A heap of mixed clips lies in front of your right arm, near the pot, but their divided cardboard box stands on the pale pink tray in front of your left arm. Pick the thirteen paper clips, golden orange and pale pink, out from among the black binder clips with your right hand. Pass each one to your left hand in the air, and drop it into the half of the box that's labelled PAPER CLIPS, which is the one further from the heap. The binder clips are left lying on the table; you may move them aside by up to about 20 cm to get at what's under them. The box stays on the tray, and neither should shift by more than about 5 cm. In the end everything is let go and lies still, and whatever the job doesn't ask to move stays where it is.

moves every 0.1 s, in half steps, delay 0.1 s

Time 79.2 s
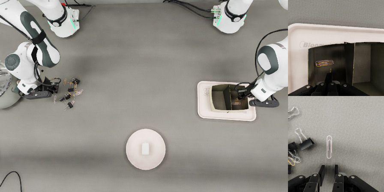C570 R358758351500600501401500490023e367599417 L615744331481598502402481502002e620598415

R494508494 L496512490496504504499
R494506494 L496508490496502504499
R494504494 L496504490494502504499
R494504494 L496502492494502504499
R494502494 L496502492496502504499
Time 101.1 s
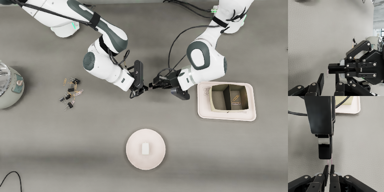C570 R494728340557582500499501400008e382613404 L499723343418557501443418501027e599604412

L490516492500500500474
L494516492500500500474
L496514492500498500475
L494512492500500500490
L490504494
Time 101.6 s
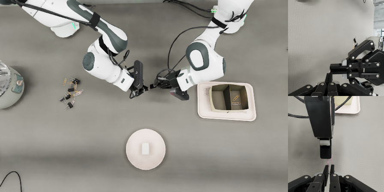C570 R494728340557582500499501400008e382613403 L499724343418558501442418501002e598605412

R500500504 L492504494
R502500504 L492504496
R502500506 L494504496
R504500508 L494504498
R504500508 L496504498
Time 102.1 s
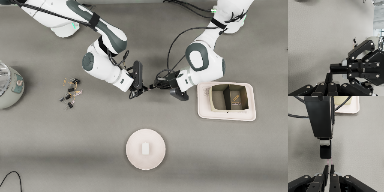C570 R494728339557582500499501400008e382613403 L498725342418557501443418501002e598605411

R506498508 L496502498
R506496506498500500515
R508496506498500500515
R502500506498500500515 L506494496
R492504500498500500506 L516490497
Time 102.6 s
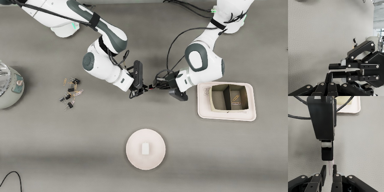C570 R494728340557582500499501400020e382613404 L497725342418557502443418501002e598606411

R454512504500514504500 L548492496500500494499
R424516509500524508500 L576492493500500490499
R408518515500530512500 L592492493500498486499
R387518524503534516500 L612492492501498482499
R373514528503538520500 L626486496501496480499
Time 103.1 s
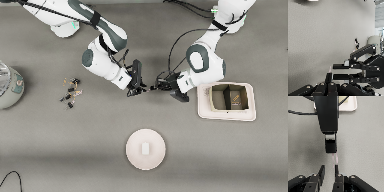C570 R491730342557582496491501400024e382611405 L501726340419559502441419503002e599606410

R376506516501538518500 L616484510503498482499
R374502512501542518500 L615482522505498482499
R374502512501544518500 L615482528505498480499
R386502512501540516500 L607482530505498482499
R386502514503540516500 L611482530505498482499
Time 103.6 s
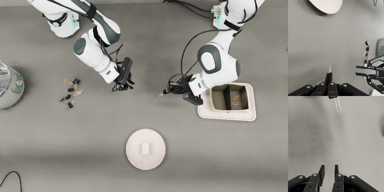C570 R474734347547587488471502404024e381603414 L517727336426567500433426504002e603603413

R384500514503542516500 L615484528505498482499
R392500512502540514500 L609484528507498482499
R390498514502542514500 L613484528507498482499
R389498518502542512500 L613484530507498482499
R394498516502538512500 L605484533507498484499
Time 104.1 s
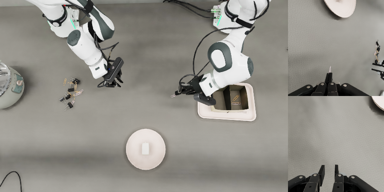C570 R457736351536591482451502413024e381598423 L532727334433574499426433504002e606600416

R393498518502538512500 L607484534507498484499
R391498518504540512500 L609484534507498484499
R398496515502536512500 L603482537508498486499
R397498519504536512500 L607482536507498484499
R395498522506538510500 L609482538509498484499
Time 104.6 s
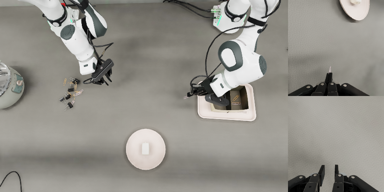C570 R441739355525594479433502426024e381594430 L547728332441581499419441505002e610598418

R403498521506536510500 L601482539510498486499
R399498525506536510500 L603482539510498486499
R397500527508536510500 L605482539507498484499
R405500529508534508500 L599482539508496486499
R403500531510534506500 L599482541508496486499
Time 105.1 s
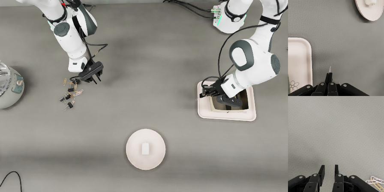C570 R425741359515597479418500443024e379592435 L562728330449586499414449506002e613596420

R399500531510536506500 L603482541507496484499
R407498529510534506500 L597484543510496486499
R403498529510536506500 L599482541510496486499
R403498531510538504500 L601484541508496486499
R409498529510534504500 L595484541508496486499
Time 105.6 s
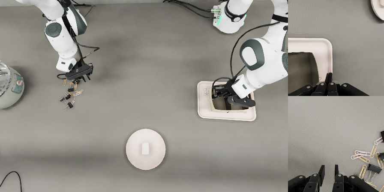C570 R409743363507598484408500461024e374590437 L577728328458591499410458506002e615595421

R405498531510534504500 L597484543508496486499
R399500529510536504500 L599484543507496484499
R405498527510534504500 L592484545508496486499
R401500527510536502500 L593484543508494486499
R403500527510536502500 L594484545508494486499
